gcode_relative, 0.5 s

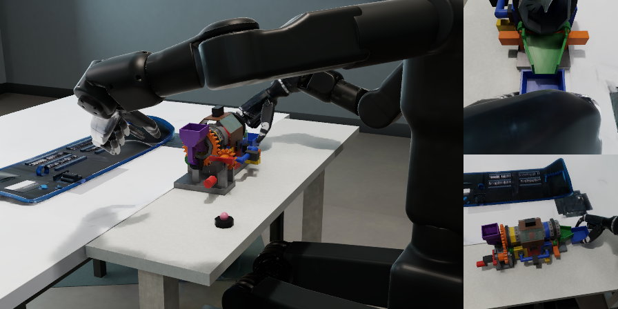R 525 -118 34, -11 64 -76, 99 17 0, 57, tips -34 78 169, -36 152 179, -33 94 115, -52 95 113, -70 99 108. L 473 333 160, -33 -79 -52, 94 -25 -22, 41, tips 3 86 165, 5 148 178, 14 99 111, 32 102 111, 50 107 111. Camera -226 1169 466, 50 -81 -30, -85 -53 0

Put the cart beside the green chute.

T1 G91 G1 X0.8 Y7.7 Z1.5 A-0.4 B-0.1 C-0.1 S12.3
T2 G91 G1 X0.0 Y0.0 Z0.0 A0.0 B0.0 C0.0 S39.4
